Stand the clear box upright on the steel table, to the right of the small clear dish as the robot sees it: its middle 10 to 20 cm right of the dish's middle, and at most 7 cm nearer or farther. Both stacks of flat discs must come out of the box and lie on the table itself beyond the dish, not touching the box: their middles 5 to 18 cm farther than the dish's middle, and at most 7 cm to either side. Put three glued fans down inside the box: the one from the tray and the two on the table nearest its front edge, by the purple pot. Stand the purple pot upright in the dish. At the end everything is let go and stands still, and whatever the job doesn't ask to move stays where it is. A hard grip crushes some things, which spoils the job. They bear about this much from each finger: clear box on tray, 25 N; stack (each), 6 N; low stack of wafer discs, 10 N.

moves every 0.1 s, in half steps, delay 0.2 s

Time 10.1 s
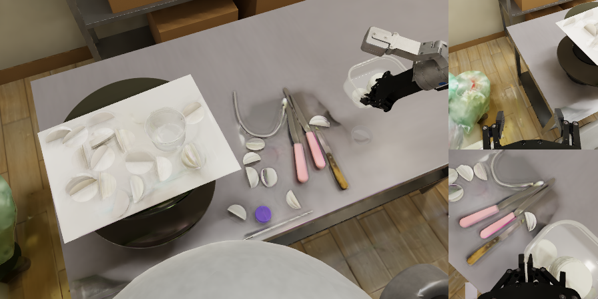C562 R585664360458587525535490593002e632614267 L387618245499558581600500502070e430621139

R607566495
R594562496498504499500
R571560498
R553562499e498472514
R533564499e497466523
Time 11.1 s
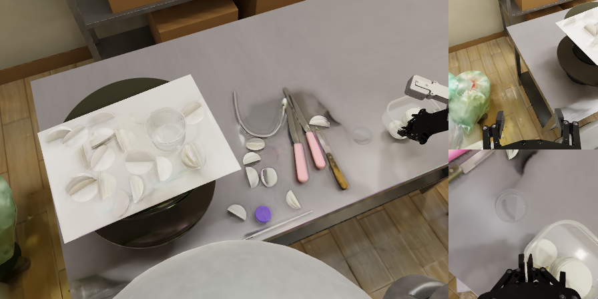C562 R618697359459588525538492592002e632609269 L387618245499558581600500502070e430621139

R504516500501502498520
R503506499500502500520
R503502499500500500515
hold
hold
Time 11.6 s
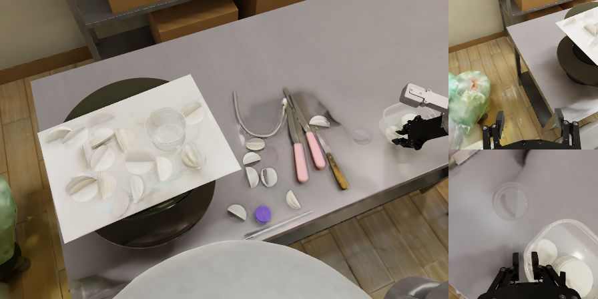C562 R618702359459588525539492592019e631607272 L387618245499558581600500502070e430621139

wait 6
R503482499
R506462496
R512450507498506499540
R520448515497512497540
R525460527490524489534
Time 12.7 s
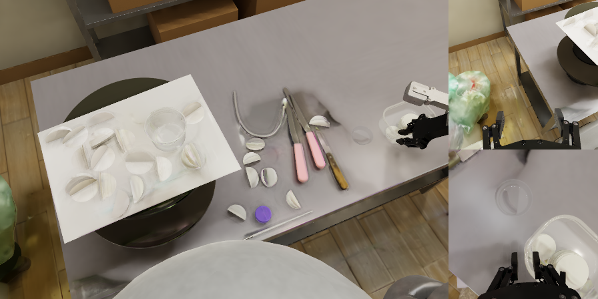C562 R620699358461589523538493592026e631608270 L387618245499558581600500502070e430621139

R527476532481534483516
R527484538477536479506
R527488543477536477500
R528494536481530479500
R524496530482524481500e459494563
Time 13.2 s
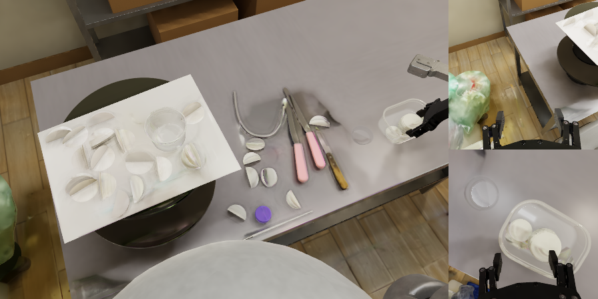C562 R628692364479596517561499579066e628605277 L387618245499558581600500502070e430621139

R520498520486518487500e469504545
R508508508490512493500
R506504501495506496500
hold
hold
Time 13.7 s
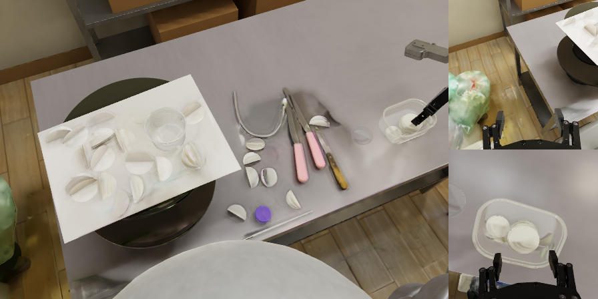C562 R633691370494599508574500567066e620603289 L387618245499558581600500502070e430621139

hold
R497518503
R494538504500498500500
R496548500
R496550498
R499540497
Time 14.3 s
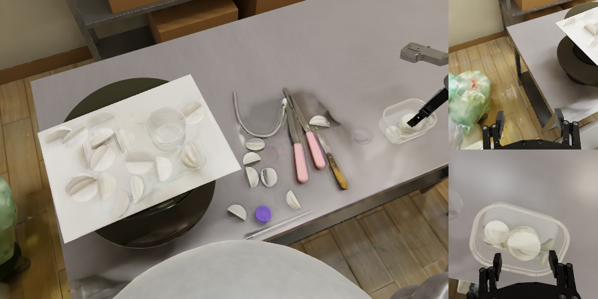C562 R632695371493599508574500568066e619604291 L387618245499558581600500502070e430621139

R502532496
R503516499500498500495
R500506500500498500495
R499500502500500500495
R499500502500500500495
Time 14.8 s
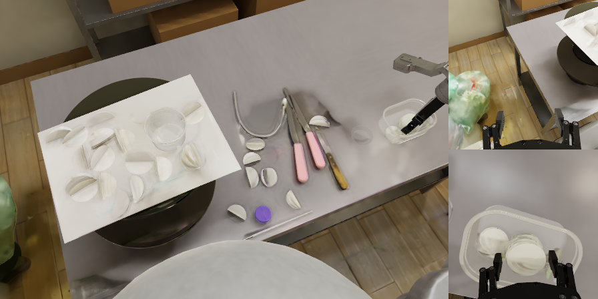C562 R632703370494600507573500568063e617606294 L387618245499558581600500502070e430621139

R499498502499500502495
R498498499499500502495
R499500502500500500495
R499500502500500500495
hold
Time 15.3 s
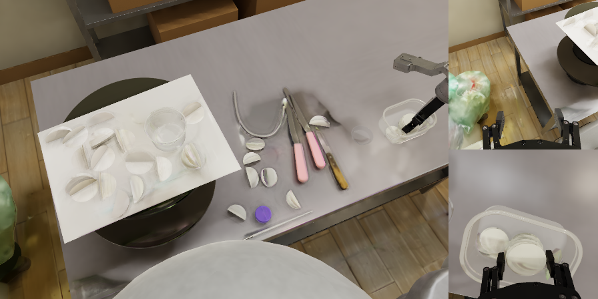C562 R632703370493600507573500568056e617606294 L387618245499558581600500502070e430621139

hold
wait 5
R500482500500500500495
R500462500500500500509
R493434506
R484416511
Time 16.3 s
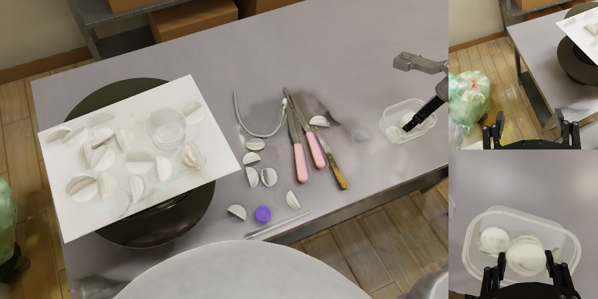C562 R632700370493600507573500568055e617606294 L387618245499558581600500502070e430621139

R449424530505506502500
R423442545505510502500
R400460554505508502500
R388472560505510502500
R385492556503510503500
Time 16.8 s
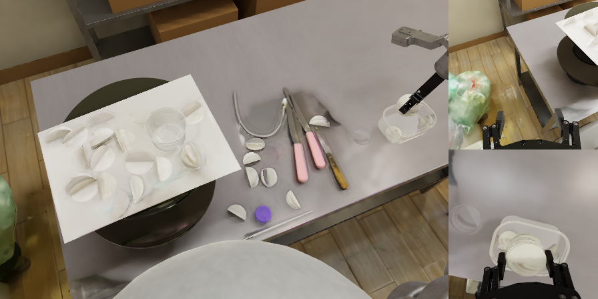C562 R621685376493599508577500564055e617601293 L387618245499558581600500502070e430621139

R391508554502508501500
R405522547501508498500
R412528542500508500500
R431538533500508500500
R445544526500506500500
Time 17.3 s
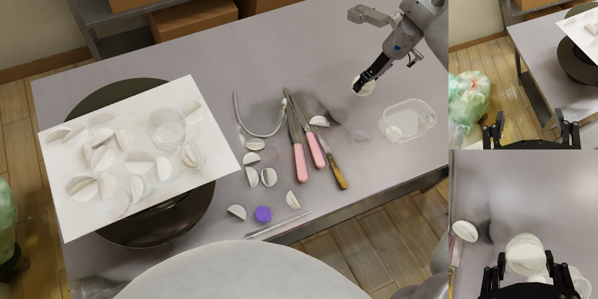C562 R594684390492599512583500556055e604601304 L387618245499558581600500502070e430621139

R466552513
R479556508
R492556503
R496554498
R501540498
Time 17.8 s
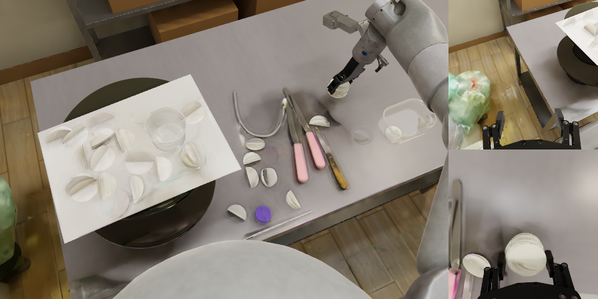C562 R584695396491599513585500553055e594608310 L387618245499558581600500502070e430621139

R503530499
R500514500500500500514
R501506498500500500511e497492501
R500500500500500500507
R505498502
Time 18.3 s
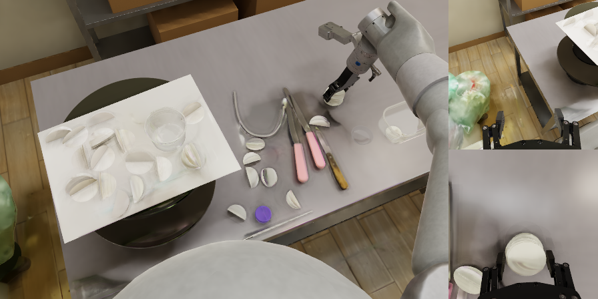C562 R583703395491599513585501553061e591613311 L387618245499558581600500502070e430621139

hold
hold
hold
hold
hold
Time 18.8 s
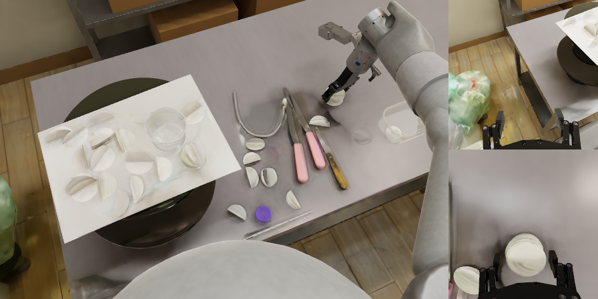C562 R583703395492599513585500553065e590612312 L387618245499558581600500502070e430621139

hold
hold
R501476498
R503454499
R532438486502504501495
R557434470502506501495
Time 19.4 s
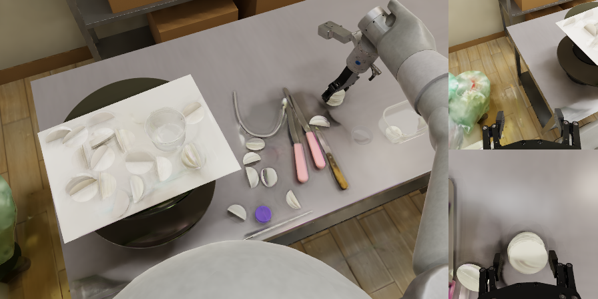C562 R583700395492599512585501553065e593610310 L387618245499558581600500502070e430621139

R597450453503510503500
R615466442502512505500
R631492431500514504500
R624508432502514505500
R610522439500514504500
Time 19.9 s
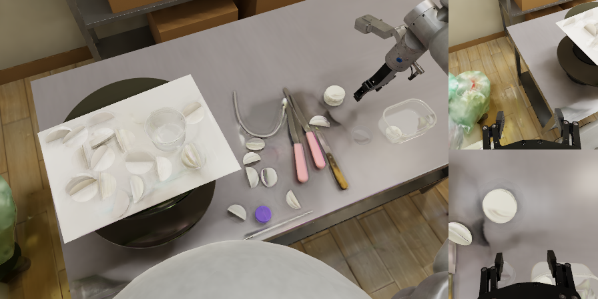C562 R606689383490599514588502547062e612603298 L387618245499558581600500502070e430621139

R594526445500512504500
R565522461499508502500
R549518469499506502500
R521508487
R512504492
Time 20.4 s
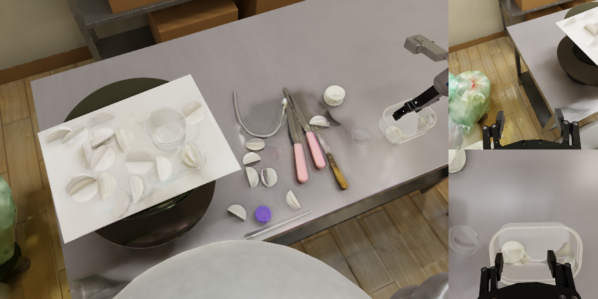C562 R625694372488598516592505540062e622604287 L387618245499558581600500502070e430621139

hold
hold
R502516496
R502530496
R504542495
R504548495
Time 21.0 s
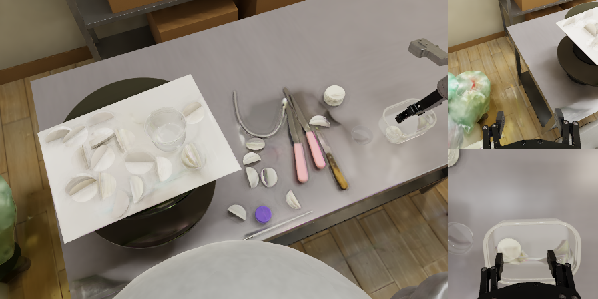C562 R627696371488598516592505539062e623605286 L387618245499558581600500502070e430621139

R504548495
R502544495
R502534496
R502524496
R502512496
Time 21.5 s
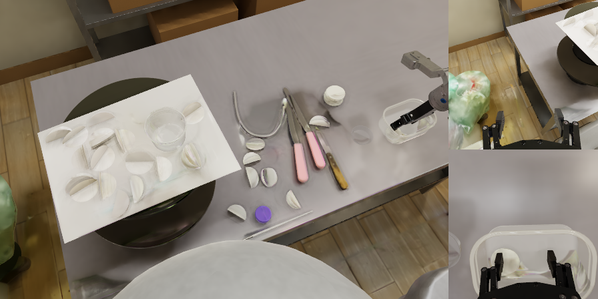C562 R627706371488598516592505539062e620607289 L387618245499558581600500502070e430621139

R502506496
R507506499498500499491
R511504500498500499491
R513504501498500499483
R513506499497500501488
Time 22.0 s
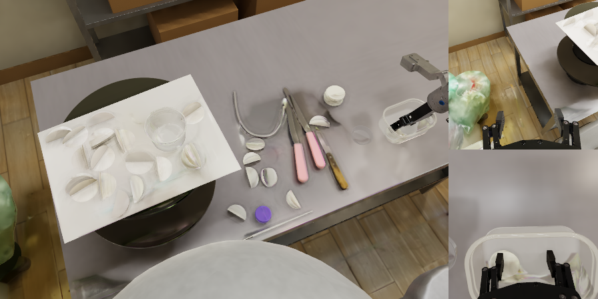C562 R627708372487598516592506539058e619608291 L387618245499558581600500502070e430621139

R515506500497500501483
R515508500497500501488
R515508500497500503483
R516508498494500504488
R512508497496500500493
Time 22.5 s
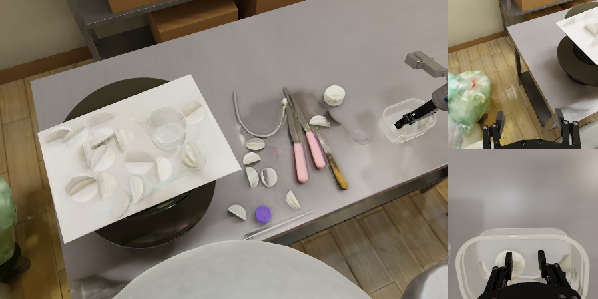C562 R630708373484598515592509539034e617609294 L387618245499558581600500502070e430621139

R508508497
R506498496
R506490496
R497490488501500492526
R486492483506500487526
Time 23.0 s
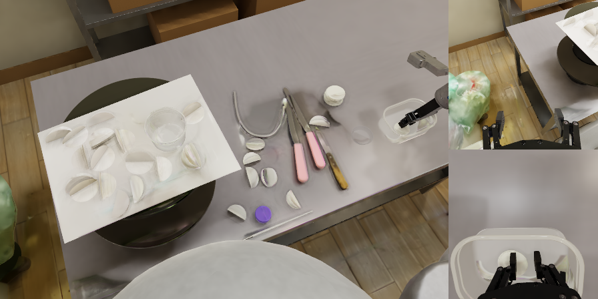C562 R631708373483598513592511539024e615611295 L387618245499558581600500502070e430621139

R477488483507500490518
R478490486506500492505
R487492494
R495496498
hold
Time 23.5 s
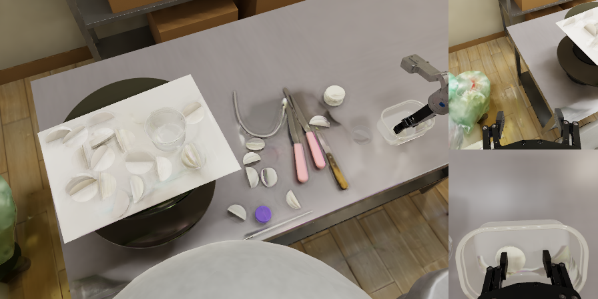C562 R628706369493598517592500539049e622606287 L387618245499558581600500502070e430621139

hold
hold
R500498500498500505487
R502496501495502511487
R505504502497502507491
R504512500498500504500
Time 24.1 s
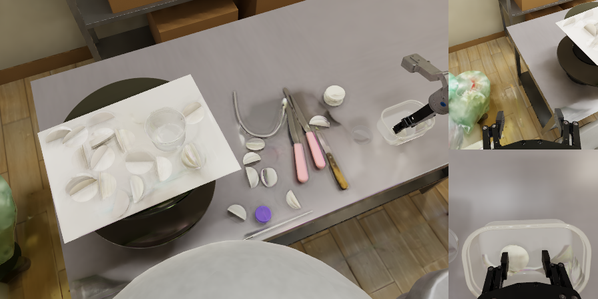C562 R628705369489598516592505538040e622606287 L387618245499558581600500502070e430621139

R501518498
R501520498
R499514497
R502508496
R503506497497498501493
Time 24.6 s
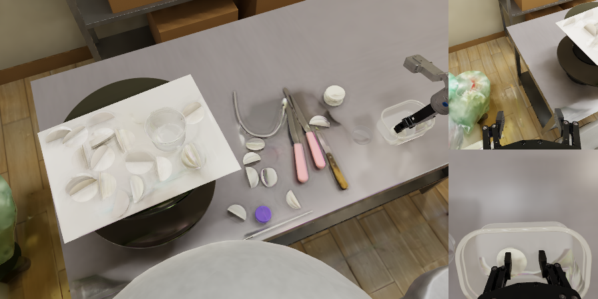C562 R628708370486598516592507538038e620608290 L387618245499558581600500502070e430621139

R507508499497500501493
R511508500497500501488
R512508499497498503491
R508508497497500501494
R507508494
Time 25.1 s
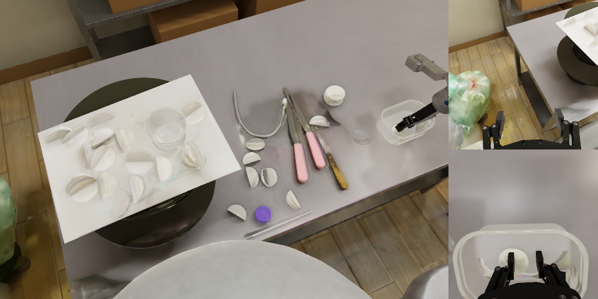C562 R629708371484598515592510538028e619608291 L387618245499558581600500502070e430621139

R505498493
R504490495
R497490492501500492527
R485492489506500487527
R479490488506498492518
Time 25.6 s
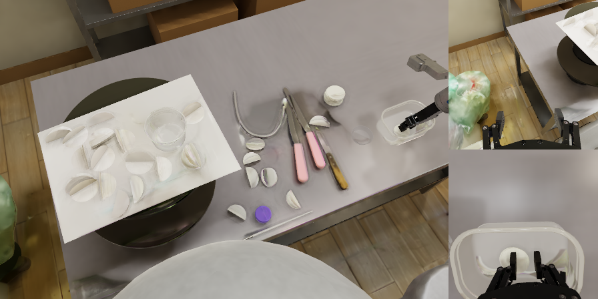C562 R630707370486598514592508538028e619608291 L387618245499558581600500502070e430621139

R483490490505498493500
R491494496
R495498498
hold
hold
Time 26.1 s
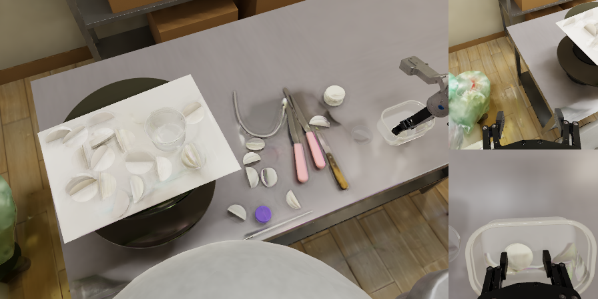C562 R627706368493598517592500539049e624606284 L387618245499558581600500502070e430621139

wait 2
R491502496
R482504492
R484510493
R493516497
R499512497498500499495
R501506498498500499495
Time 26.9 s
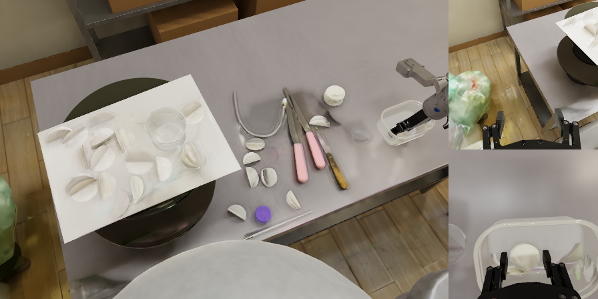C562 R624707367492598518592500538049e624606284 L387618245499558581600500502070e430621139

R500502500500500500495
R501502498500500500495
R501502498500500500495
R501502498500500500495
R500502500500500500495
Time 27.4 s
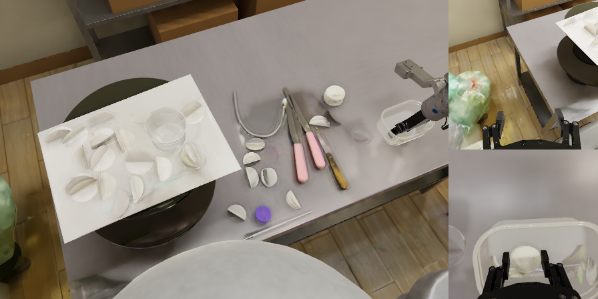C562 R624708367493598517592500538043e624606284 L387618245499558581600500502070e430621139

R500502500500500500495
R501502498500500500495
R501502498500500500495
hold
hold
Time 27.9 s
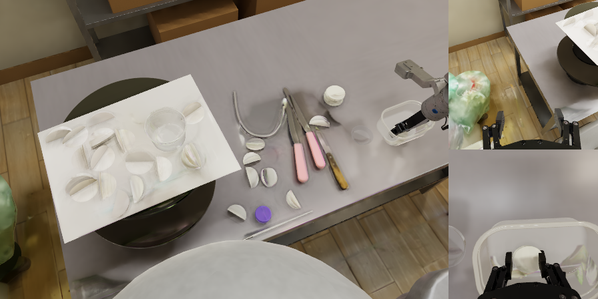C562 R624708367493598518592500538035e624606284 L387618245499558581600500502070e430621139

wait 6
R500478500498500499495
R500456500498500499508
R490422513
R480400522
R444414547505492502500
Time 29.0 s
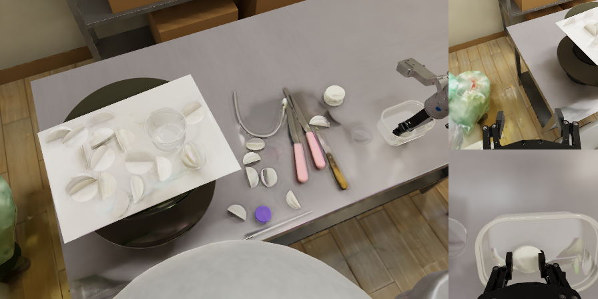C562 R625704365494599515592500538035e625606284 L387618245499558581600500502070e430621139

R417440568505484502500
R404472573504482502500
R409494571502484501500
R424520558500484500500
R438536547500486500500
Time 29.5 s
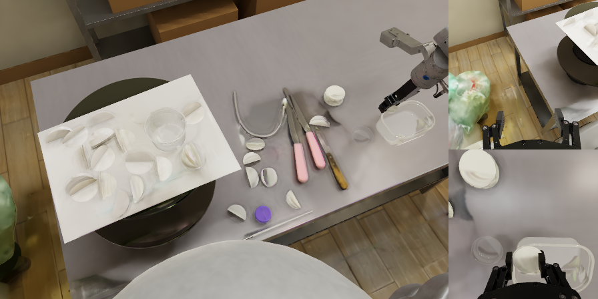C562 R609690377491598516588500547035e620603290 L387618245499558581600500502070e430621139

R462550527500494500500
R476558515
R490558507
R495556502
R497540501
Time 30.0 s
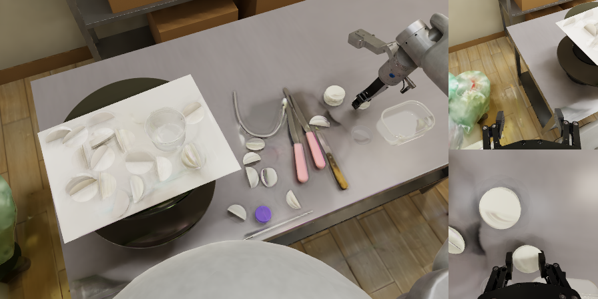C562 R598701386490598516585500553035e609606301 L387618245499558581600500502070e430621139

R497528501
R496512505500500500514
R498502505500500500509
R497500501500498500506
R500500500
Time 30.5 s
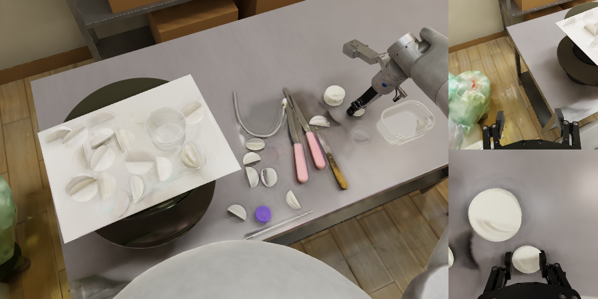C562 R598709386490598516585500553040e607610303 L387618245499558581600500502070e430621139

hold
hold
hold
hold
R500480500
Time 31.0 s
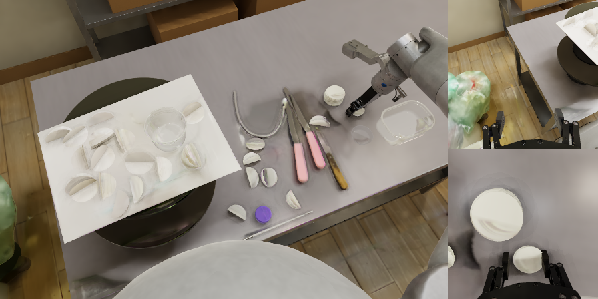C562 R598709386490598516585500553044e607609302 L387618245499558581600500502070e430621139

R500460500
R492430499502502501510
R485412494502500501510
R464424473504478502507
R446444454502460501500
R429462433500450500500
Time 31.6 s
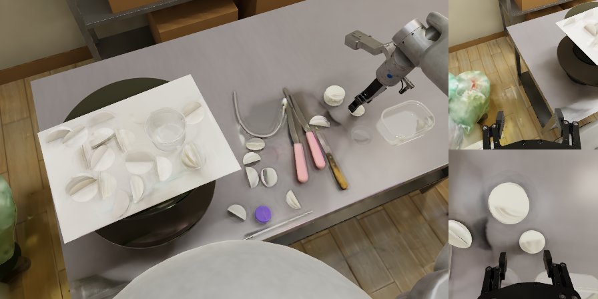C562 R596697382491599514583500556052e612605298 L387618245499558581600500502070e430621139

R419466427503448499500
R414472418503446499500
R414474418502446501500
R411482415500448500500
R410486412501450498500
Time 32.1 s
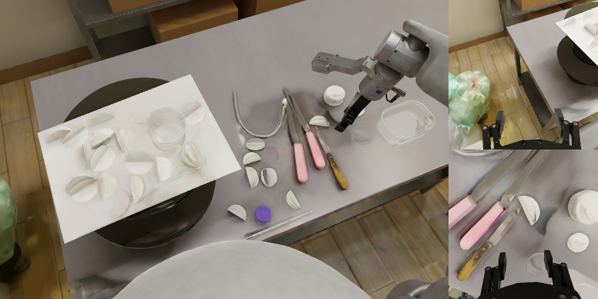C562 R578689363489599509549498587053e620600290 L387618245499558581600500502070e430621139

R414494414501448498500
R418498418501448498500
R423504422499448497500
R426506426499446497500
R428510426502446496500
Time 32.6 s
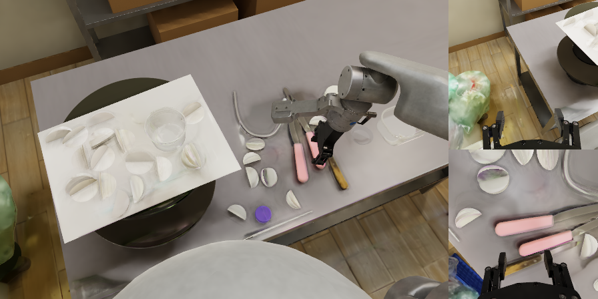C562 R557689340488599502504498600053e621599288 L387618245499558581600500502070e430621139

R425514423500446496500
R422518419499446497500
R422520419500444496500
R432518426500452496500
R440516438499458497500
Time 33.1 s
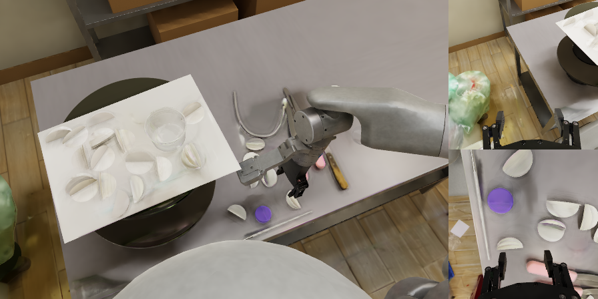C562 R538692321492600497457499590053e613596296 L387618245499558581600500502070e430621139

R457512459500470500500
R469508471501480498500
R483502488500490500500
R492498499
R496496505
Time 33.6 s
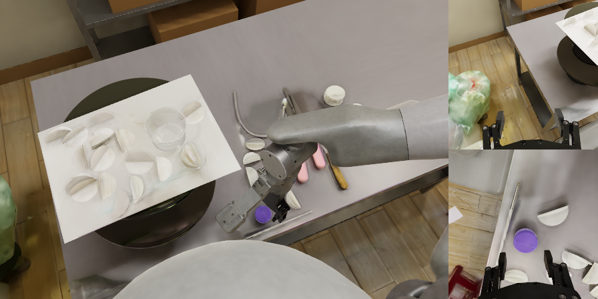C562 R527696308495600494434501575053e603595305 L387618245499558581600500502070e430621139

R496498505
R496498505
R498496505
R498498504
hold
hold
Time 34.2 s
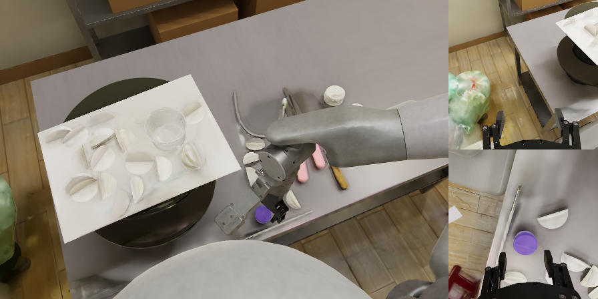C562 R527696308495600494433501574053e602595305 L387618245499558581600500502070e430621139

R501514503
R500532504
R504542500
R504546495
R504538495
R502528495
R502514496501500498495
